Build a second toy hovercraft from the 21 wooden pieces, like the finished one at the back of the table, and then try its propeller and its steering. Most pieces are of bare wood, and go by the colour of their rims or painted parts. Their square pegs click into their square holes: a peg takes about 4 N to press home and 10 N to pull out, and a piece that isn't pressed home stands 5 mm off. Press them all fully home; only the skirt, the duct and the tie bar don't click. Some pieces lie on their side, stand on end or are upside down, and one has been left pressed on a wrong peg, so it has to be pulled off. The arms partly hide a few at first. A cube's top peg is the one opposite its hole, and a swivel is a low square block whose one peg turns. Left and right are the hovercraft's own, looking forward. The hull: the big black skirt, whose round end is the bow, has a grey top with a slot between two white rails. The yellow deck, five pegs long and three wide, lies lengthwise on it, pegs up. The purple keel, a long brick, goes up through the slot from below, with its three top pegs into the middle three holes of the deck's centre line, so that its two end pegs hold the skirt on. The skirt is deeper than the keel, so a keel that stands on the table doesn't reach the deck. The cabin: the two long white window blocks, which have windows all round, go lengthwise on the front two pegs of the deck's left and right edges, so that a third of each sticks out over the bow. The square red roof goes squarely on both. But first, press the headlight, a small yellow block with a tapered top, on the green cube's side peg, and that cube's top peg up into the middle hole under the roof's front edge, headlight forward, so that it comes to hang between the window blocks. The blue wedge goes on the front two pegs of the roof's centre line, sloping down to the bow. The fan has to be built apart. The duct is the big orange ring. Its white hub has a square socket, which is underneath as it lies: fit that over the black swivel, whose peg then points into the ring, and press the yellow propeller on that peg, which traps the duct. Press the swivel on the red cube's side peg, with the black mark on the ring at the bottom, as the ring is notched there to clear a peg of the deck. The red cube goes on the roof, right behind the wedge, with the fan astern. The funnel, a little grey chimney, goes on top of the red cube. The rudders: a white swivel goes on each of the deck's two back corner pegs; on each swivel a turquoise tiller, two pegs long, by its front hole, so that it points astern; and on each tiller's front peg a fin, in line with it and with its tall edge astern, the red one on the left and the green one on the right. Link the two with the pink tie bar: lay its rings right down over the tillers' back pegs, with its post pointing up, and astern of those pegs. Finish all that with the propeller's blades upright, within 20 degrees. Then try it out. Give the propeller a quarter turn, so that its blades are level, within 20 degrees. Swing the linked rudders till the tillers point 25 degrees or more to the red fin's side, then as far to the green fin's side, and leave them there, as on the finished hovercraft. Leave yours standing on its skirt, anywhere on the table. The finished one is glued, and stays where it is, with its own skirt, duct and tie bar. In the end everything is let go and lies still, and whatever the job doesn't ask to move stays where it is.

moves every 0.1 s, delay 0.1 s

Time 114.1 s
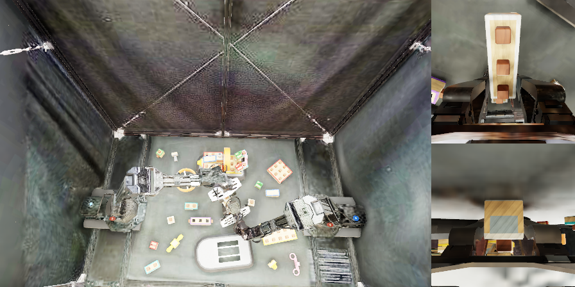C564 R512803316458550576412499452031 L512791318507599492412503452031

L494469500
L484472499500495498490
L472480498500491498490
L464484498500488499490
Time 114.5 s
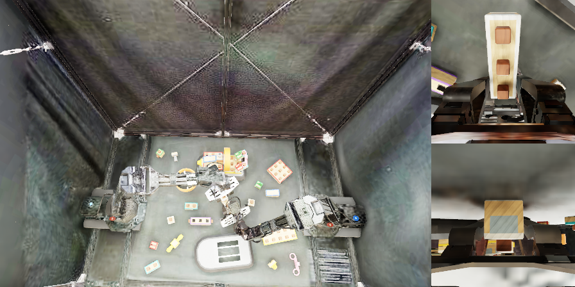C564 R513803316458550576412499452031 L506785317506600492415501447031

L461488498500489498490
L459492496500489499490
L460494497500489499490
L459498497500490499490
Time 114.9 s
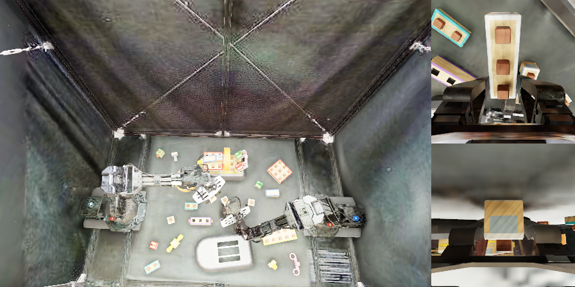C564 R513803316458550576412499452031 L492783315507600493424501435031

L459500497500490499490
L460501497500490499490
L460503497499491500490
L459506497500491500490
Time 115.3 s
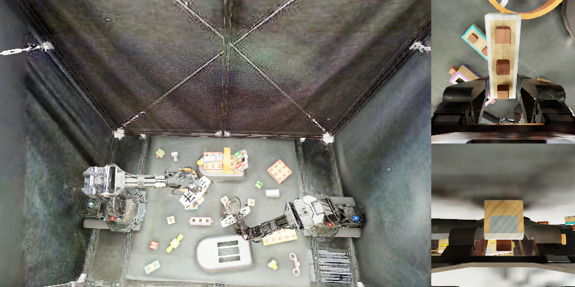C564 R513803316458550576412499452031 L477783314508600494433501426031

L459507497500491500490
L460512497500491500490
L461516497499492500490
L463518496499492501490
